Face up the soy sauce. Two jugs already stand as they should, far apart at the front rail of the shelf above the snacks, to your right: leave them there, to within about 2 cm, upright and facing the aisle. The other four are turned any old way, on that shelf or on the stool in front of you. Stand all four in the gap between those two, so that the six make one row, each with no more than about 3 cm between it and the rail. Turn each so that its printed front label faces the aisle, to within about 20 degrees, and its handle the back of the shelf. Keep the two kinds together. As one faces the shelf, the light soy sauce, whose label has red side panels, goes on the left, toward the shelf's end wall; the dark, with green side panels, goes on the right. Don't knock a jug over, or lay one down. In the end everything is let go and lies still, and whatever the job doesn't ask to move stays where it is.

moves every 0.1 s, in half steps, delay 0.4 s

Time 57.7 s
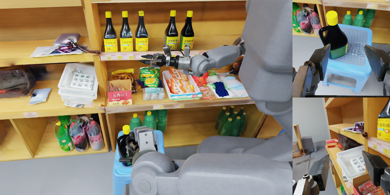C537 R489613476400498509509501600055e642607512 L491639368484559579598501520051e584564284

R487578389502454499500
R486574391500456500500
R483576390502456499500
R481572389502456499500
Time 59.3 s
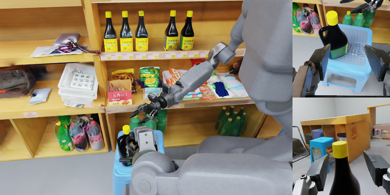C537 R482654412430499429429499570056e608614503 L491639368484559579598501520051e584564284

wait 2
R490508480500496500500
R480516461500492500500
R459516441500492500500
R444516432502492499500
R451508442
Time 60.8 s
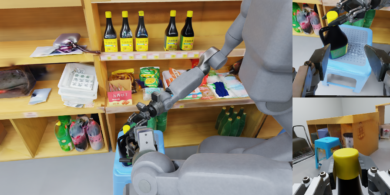C537 R470656396435499424424500565031e592615489 L491639368484559579598501520051e584564284

R500472500
R500464500
R499456498
R496458495495500504490
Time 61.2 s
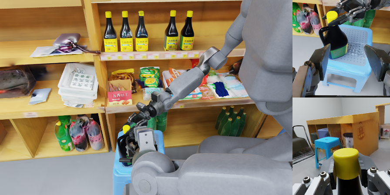C537 R470657396435500424424499565031e593615490 L491639368484559579598501520051e584564284

R493460494494500507490
R493464494494502507490
R491466495493502505490
R493466492493500505490e491496506
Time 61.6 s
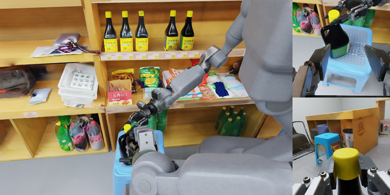C537 R471656397435504424424500565030e594615493 L491639368484559579598501520051e584564284

R491464493494500507490e490494506
R493470494498500505490
R494482500
R496492502
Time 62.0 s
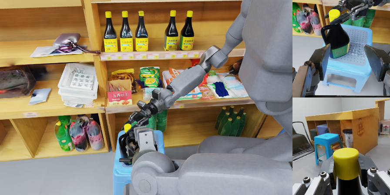C537 R471654397435502424424501565030e594614493 L491639368484559579598501520051e584564284

R497498503
R496498502
hold
hold
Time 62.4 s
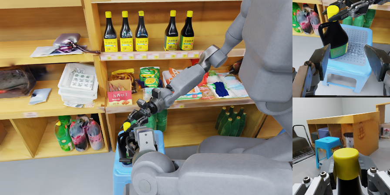C537 R471652396435500424424500565030e593614493 L491639368484559579598501520051e584564284

hold
hold
hold
hold
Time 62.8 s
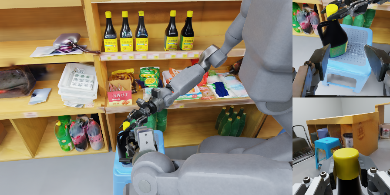C537 R470651396434500424424500566030e594614495 L491639368484559579598501520051e584564284

R503490514500504500490
R507480527500510500490
R515462548500516500490
R520450561500522500490
R525432583499530503490
R530420594499534503490
R534414600498534501490
R535410602498536501490
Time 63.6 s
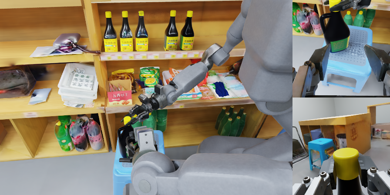C537 R471646406426501433433499574030e602613501 L491639368484559579598501520051e584564284

R534408605501536502490
R535408602501536502490
R534410605501536502490
R534410605501536502490
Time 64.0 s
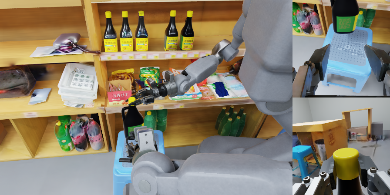C537 R476630427411501455455500589030e617611510 L491639368484559579598501520051e584564284

R532408606501538502490e559492497
R532406606502538504490e552498490
R533406607502538504490
R534408609501538502490
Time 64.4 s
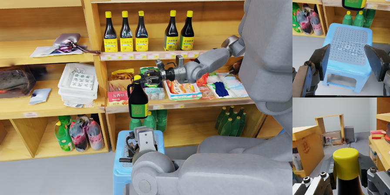C537 R482614449402501481481500598030e630608514 L491639368484559579598501520051e584564284

R534408609501540502490
R535406607502540504490
R537406606503542503490
R540404609503544503490
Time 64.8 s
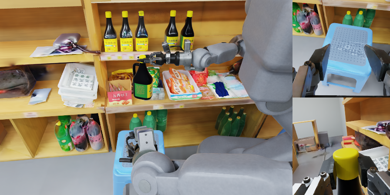C537 R489595474401501513513500599030e638609512 L491639368484559579598501520051e584564284

R544402607502546504490
R550400607504548505490e446536438
R553414604503544503490
R555426603502540504490
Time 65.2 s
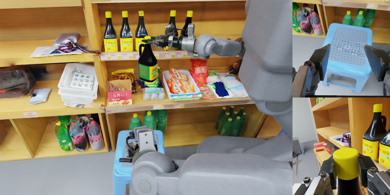C537 R495581493408502538538500592030e637612505 L491639368484559579598501520051e584564284

R548448597503536503490
R541464591503532501490e472502501
R533484590504534498490e470502499
R528492595506536498490
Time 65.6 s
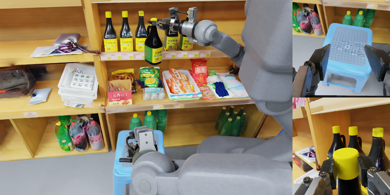C537 R505566514424501565565500576030e629617496 L491639368484559579598501520051e584564284

R518498598506538498490
R512500599504538498490
R504494595504532498490
R499490593505524496490
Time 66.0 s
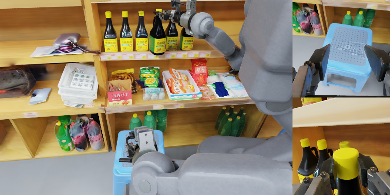C537 R512562531440501580580501559030e621618493 L491639368484559579598501520051e584564284

R499492578505514496490
R500496565505506496490e498496516
R501512540e516500508
R506528526504504498490
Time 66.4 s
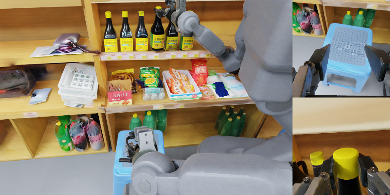C537 R512562549458501591591501542030e614619492 L491639368484559579598501520051e584564284

R505542513505502496490
R505546507504502494490
R507536506506502493490
R505524502504502494490
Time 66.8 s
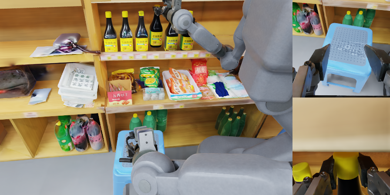C537 R511565558460501592592503540030e613618494 L491639368484559579598501520051e584564284

R504510500505502496523
R503508501504500494523
R503510501503500492520
R500514500501500493508
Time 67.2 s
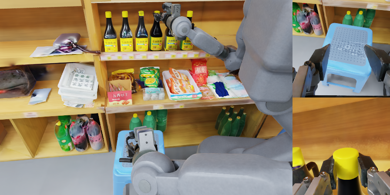C537 R512572558460500592592502540030e618618494 L491639368484559579598501520051e584564284

R500516500501500493500
R501516502501500493500
R498512501501500493500
R498506501
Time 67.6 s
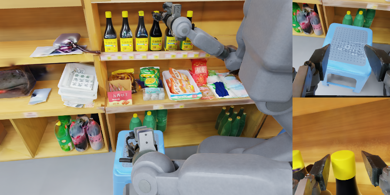C537 R512570558461499592592503539051e618618494 L491639368484559579598501520051e584564284

hold
hold
hold
R506502483
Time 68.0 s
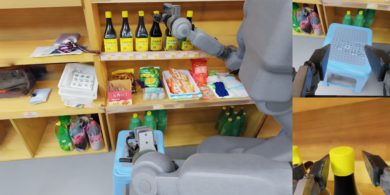C537 R512572559461500592592500539052e619618494 L491639368484559579598501520051e584564284

R512502467
R517504448
R520504438
R520508423
R525512414
R518512428e522510448
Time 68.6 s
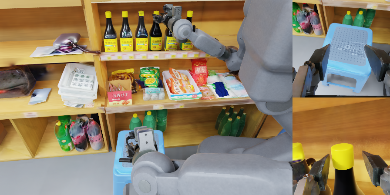C537 R515572553461499592592499539052e620619491 L491639368484559579598501520051e584564284

R513510447e516508450
R507508474
R503504490
hold
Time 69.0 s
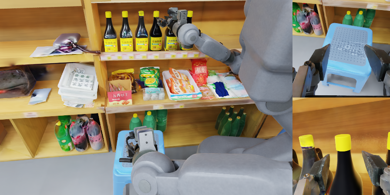C537 R519573539461499592592499539052e623620485 L491639368484559579598501520051e584564284

hold
hold
hold
hold
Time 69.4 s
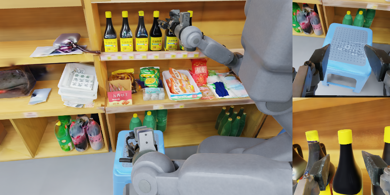C537 R520574535460499592592499540052e625621480 L491639368484559579598501520051e584564284

hold
hold
hold
hold
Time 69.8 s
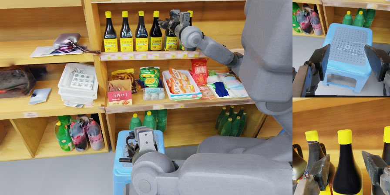C537 R520574535460500592592499540052e625621480 L491639368484559579598501520051e584564284

hold
hold
hold
hold
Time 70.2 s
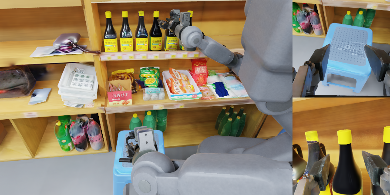C537 R520574535460500592592499540052e625621480 L491639368484559579598501520051e584564284

done
